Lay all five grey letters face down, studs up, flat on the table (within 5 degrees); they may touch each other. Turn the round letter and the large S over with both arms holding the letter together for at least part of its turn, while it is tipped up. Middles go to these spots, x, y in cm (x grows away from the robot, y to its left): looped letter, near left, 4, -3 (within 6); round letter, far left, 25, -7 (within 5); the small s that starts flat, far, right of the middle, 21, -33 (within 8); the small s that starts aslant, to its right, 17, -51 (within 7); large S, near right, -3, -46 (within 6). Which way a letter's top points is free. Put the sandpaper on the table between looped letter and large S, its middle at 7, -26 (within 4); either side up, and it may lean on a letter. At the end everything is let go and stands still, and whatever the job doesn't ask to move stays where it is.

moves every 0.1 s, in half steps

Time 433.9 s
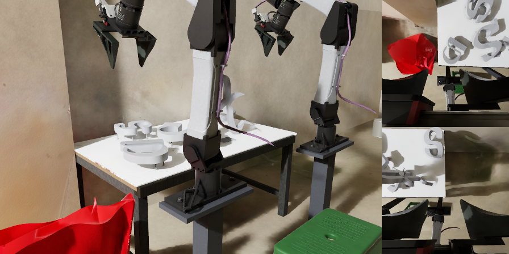C515 R581519601468586539576499565087 L456517486470590531571500570087

R482506476500496510488 L494514526502500501500
R466510453501490520488 L488528552505502505500
R452510429501486529493 L486540571508502506500
R461500441502490524500 L493530549
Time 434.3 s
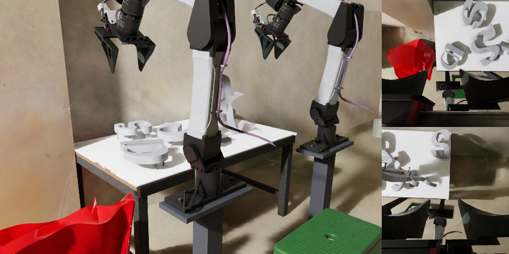C515 R577521595460583539573503569076 L455522495468588535573499568087

R459500440500490527488 L493528547504496501500
R451508440499490529488 L485528559507496504500
R444514427495488532493 L483538574508498506500
R459506442495492524500 L489532550
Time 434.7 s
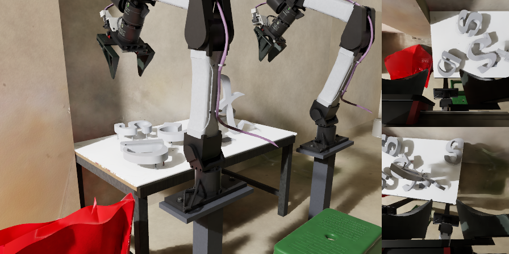C515 R569523586446575538567511573064 L453526505466586539574499568087

R460506444493492524494 L491532547502496501500
R452510444496490528494 L485528559507496504500
R445514431495488530500 L485536574508498506500
R462508445495492522500 L491532549
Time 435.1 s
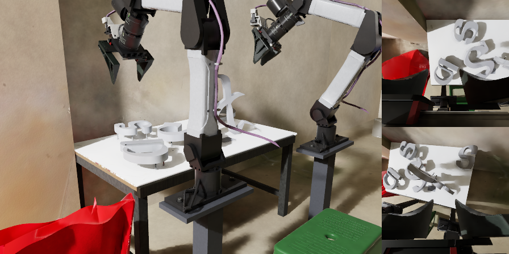C515 R561524578434567534560519578059 L450531515464583542574498567087

R463508447493492522500 L489532550502498501500
R453510448496492526500 L483528559507498504500
R446516439496490528500 L483536574508500506500
R467512454494494520500 L492534551
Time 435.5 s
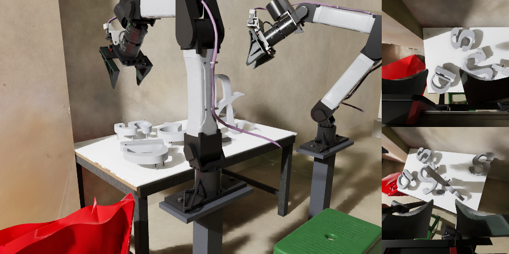C515 R553526569422557528550527582059 L448536525462581545574498567087

R468512460494498518500 L492534551502498501500
R455510459497496523500 L485532559505498505500
R446516447498492525500 L485538574508498506500
R467516465495498515500 L492534551
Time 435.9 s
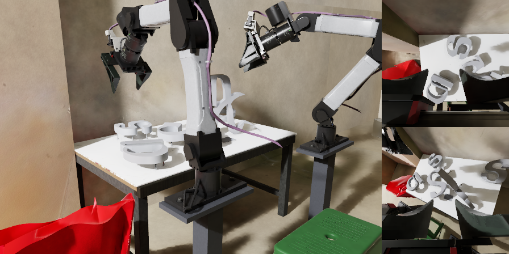C515 R544528561414546523540533585059 L446541535460578548575497566087

R465516467495498515500 L491536549503498503500
R455512465499496523500 L485534557508498506500
R446516455500492525500 L484542572508500508500
R468518469497498515500 L493540547
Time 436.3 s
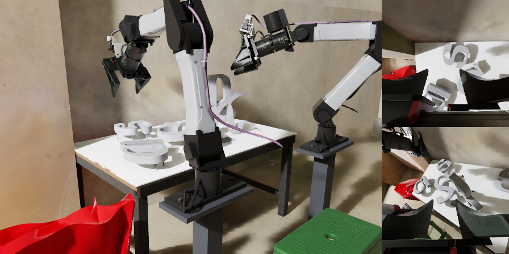C515 R536529555408534518531538587059 L444547544458574552575497566087

R467518473497498513500 L492546545503500503500
R456516471498496519500 L488544552510500508500
R451520466498494519500 L487548559510500508500
R467528473498496509500 L498552542503500503500
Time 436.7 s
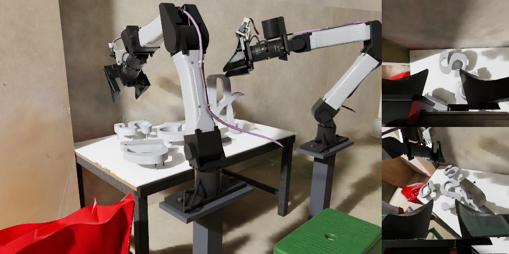C515 R528530550403522514522541589059 L442553553455569557576496565087

R473524480497498507500 L500552525
R474514484498498509500 L499544513
R474514486498498509500 L498540509
R480518486499498506500 L499538506498500500500
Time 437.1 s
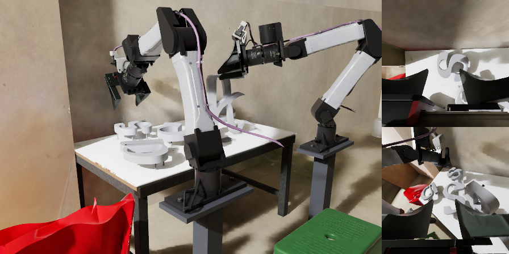C515 R523531547402516512518542589059 L441559555455569557576496565087

R485516487 L501536506
R487514489499498502500 L501530506
R488510491499498504500 L502526508
R488510491 L502526508
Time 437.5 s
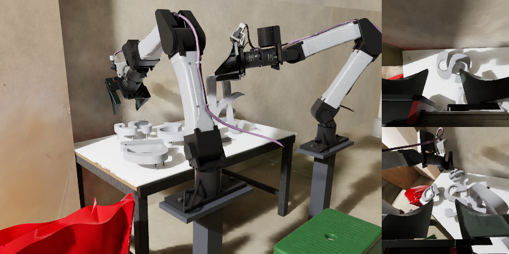C515 R520532546401513511515542589059 L441563556455569557576496565087

R487512489499498502500 L502528508498502500500
R489510490 L501526506
R494510493 L501520506
R499510496 L501512506
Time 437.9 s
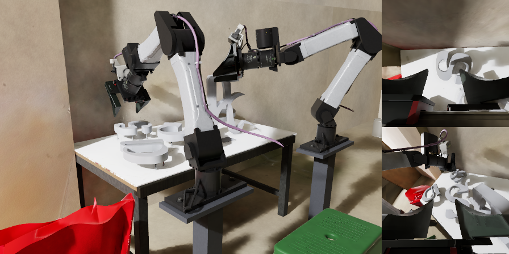C515 R519533545401512510514543589059 L441565556456570556576496565087

R500508498 L501508506
R499508496 L501508506
R499506496 L501508506
R500506498 L503508503
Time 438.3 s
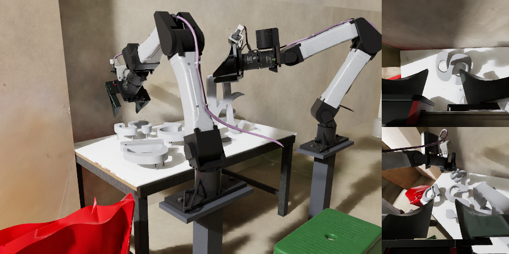C515 R519533544401512510514543589059 L441566556455569557576496565087

L502506501
hold
hold
hold
R495500497501498504500 L500522500495500497500
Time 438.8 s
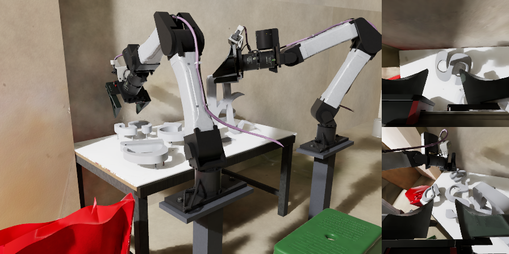C515 R519533544401511510514543589059 L441566556456570556577497564087

R490502494501498506500 L499544502491500496500
R488506493501496504500 L500558500488500495500
R488508493500496502500 L500554500488500495500
R486506493501496504500 L500536500493500496500
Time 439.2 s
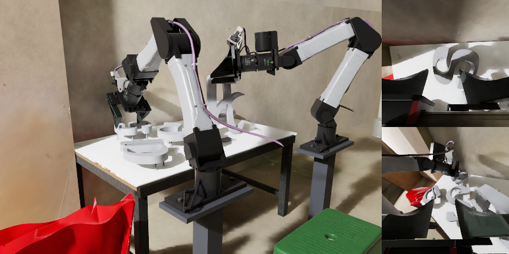C515 R516534544401508510512543589059 L442577556459575551577498564087

R485504489501496504500 L498528500495500497500
R487508489501496504500 L498518500495498497500
R487506489501496504500 L498514500
R488506493500496502500 L496504501
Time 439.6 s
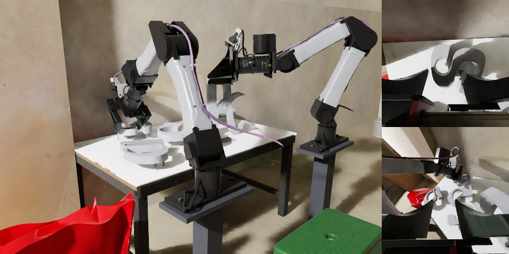C515 R514534542400504508509544590059 L442581556460577549577499564087

R486506493500496502500 L497498503
R486504491501496504500 L497496503
R487504489501494504500 L497496503
R487506489501494504500 L497496503500500500460
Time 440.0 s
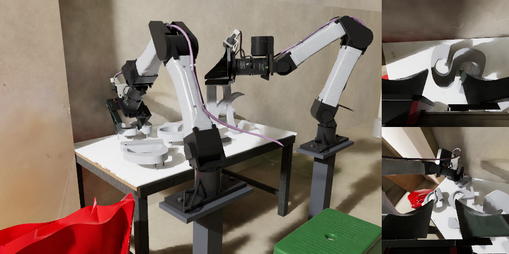C515 R511534542400501507507544590059 L442581556460577549577499564079

R487506489501494504500 L497496503500500500460
R487506487501494504500 L497494503500500500477
R487508487501494504500 L497494503500500500484
R485508487501494504500 L497494503500500500484
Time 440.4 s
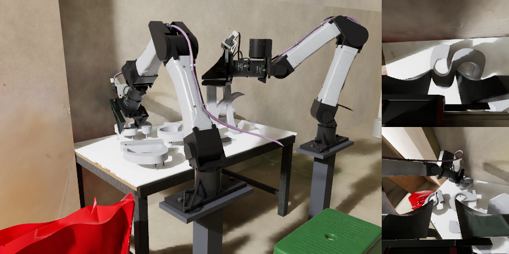C515 R509535540400497506505544590059 L442582556460578549577499564063

R485508489 L497494503500500502484
R487508489500494502500 L497494503
R487502487501494506500 L497494503
R485500487501494506500 L495464505507500504490
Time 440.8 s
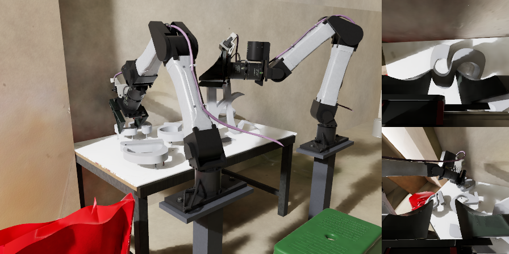C515 R506535540400494505502544590059 L442582556460578549577499564063

R484506485501494504500 L494434508514500507490
R489504490 L494434508514500507490
R491502490500494502500 L503410497516496496490
R489498490501494504500 L511382485517492486490
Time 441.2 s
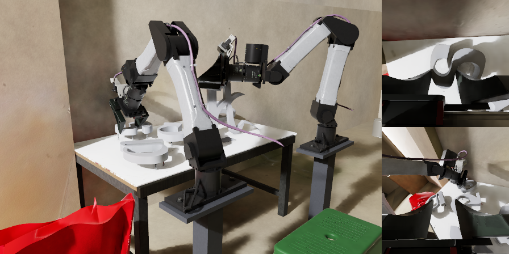C515 R505536539400493505501544590059 L443581554462580546576499565063

R489500490500494502500 L512372489521490485490
R489502488500494502500 L510358489530488480490
R487496487501494504500 L515364476528486473490
R487494489501494504500 L518382473527488473490
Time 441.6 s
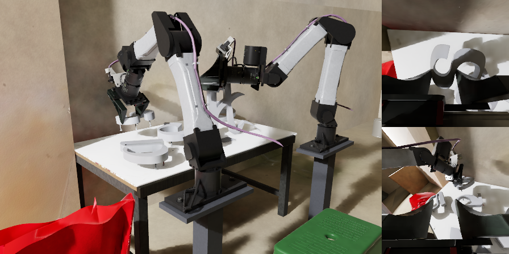C515 R503538538400492504500544590059 L445569548469584545571489570063

R487494489501494506500 L520386471528488471490
R485488489502494508500 L526390461527488467490
R487490489501494506500 L526396461526488469490
R485492487501494504500 L525394459528488471490
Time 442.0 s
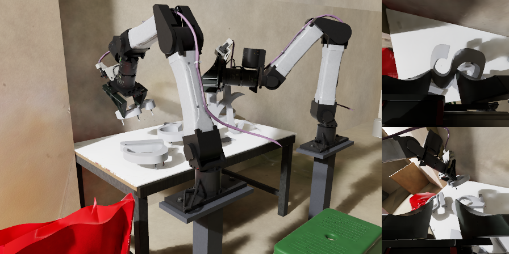C515 R502539537401490503498544590059 L447561540480587545562476575063

R485486487501492506500 L532398451528488469490
R483484488501494506500 L530406454526490471490
R483480488502494508500 L531410448526488469490
R481478488502494510500 L537420440523490468490
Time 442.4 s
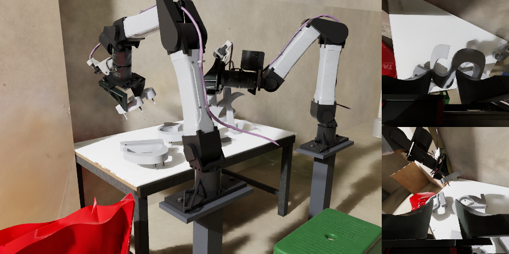C515 R501540536401490502497544590059 L450553530491588547551464578063

R481476490502494510500 L536426444524490470490
R481478490502494510500 L538432442523490468490
R479478489502494510500 L546442434520490462490
R481478488502494508500 L545454440518492465490
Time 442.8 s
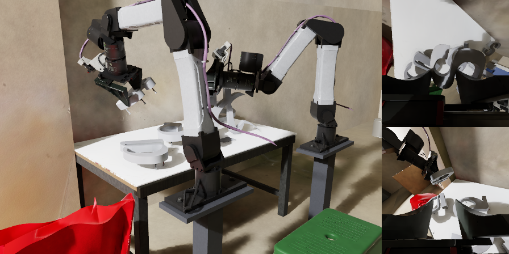C515 R499540536401487501495544590059 L452546518501587550538454580063

R480480486502494508500 L545458438520490464490
R478476487502492510500 L550458433520490462490
R481478488502494510500 L544462444519492467490
R481480488502494510500 L543462449521492468490
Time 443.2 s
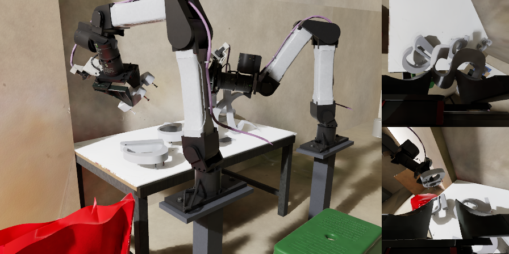C515 R497540535401485500493543590059 L455544507513585552521447582063

R479480489502494510500 L550468443522490462490
R476482487502494510500 L553472438522488456490
R476482487502492510500 L551474445525486457490
R476482485502492510500 L550478461527486457490
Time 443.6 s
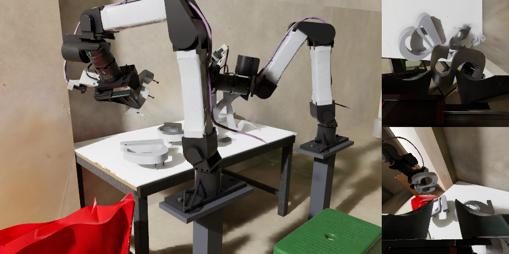C515 R495541534402482499491543590059 L460544495528578555499442582063

R476482485502492510500 L548482470527484457490
R476482485502494510500 L547484489524484455490
R476482485502494510500 L545490500524482453490
R476482485502494510500 L542498521523480451490
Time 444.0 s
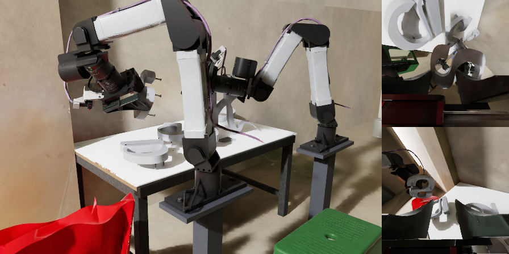C515 R493541532402479497488543590059 L466545491540568562480441578063

R476482487502494510500 L537506534521478448490
R481484490502494508500 L524500533517480459490
R483484490502494508500 L524494533515488470490
R486482491502494508500 L529486534514496480490
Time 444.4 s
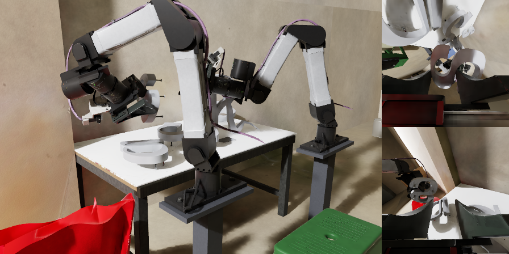C515 R491541532403477496487542590059 L469548494547559566466443575063

R486482491502494508500 L533488533512500483490
R486482491501494506500 L529490528510498483490
R486482491501496506500 L524492525511498485490
R486480493501496506500 L524492523511498485490
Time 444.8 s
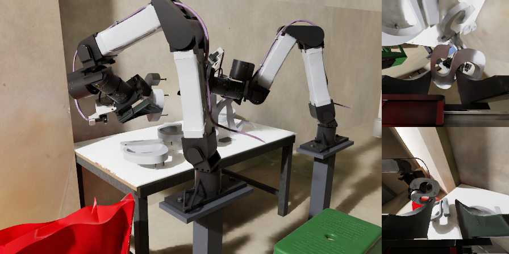C515 R490541531403476496486542590059 L472548497551557565467443576063

R488482493503496505500 L524492523511498485490
R488482493501496506500 L525492521509498486490
R488482493501496506500 L521490520509498486490
R488482493501496506500 L516490515509496488490
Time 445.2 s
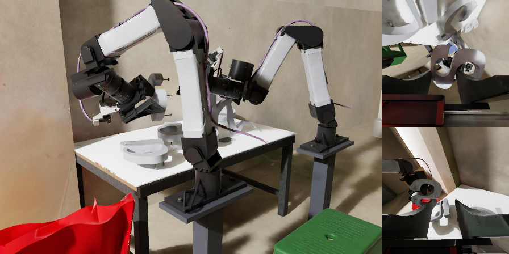C515 R489540531403475495485542590059 L474548499553556563468444576063

R492486494503496505500 L513490511509494488490
R497492495 L511490510510494489490
L511490510510494489490
L512490509510494489490
